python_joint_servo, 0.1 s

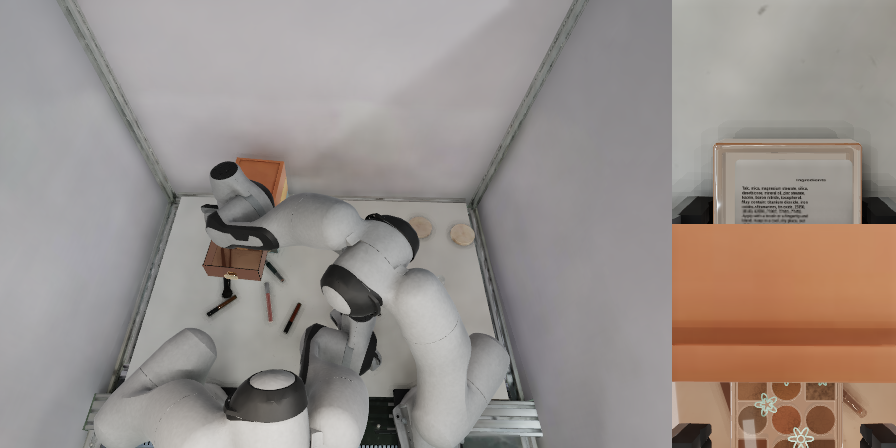R joints 47 40 2 -84 -2 124 100, 476 232 187, 0 0 -100, -9 -100 0, 75. L joints 53 -50 -129 -134 -78 143 -96, 187 -111 13, 0 0 -100, 80 60 0, 70. Camera -165 -30 1181, 56 -2 -83, 0 -100 2
right.servo_j([0.817, 0.695, 0.042, -1.472, -0.036, 2.171, 1.745])
right.gripper.move(0.075)
left.servo_j([0.923, -0.868, -2.258, -2.344, -1.368, 2.494, -1.672])
left.gripper.move(0.070)

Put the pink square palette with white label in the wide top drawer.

right.servo_j([0.813, 0.687, 0.046, -1.468, -0.030, 2.152, 1.740])
right.gripper.move(0.076)
left.gripper.move(0.064)
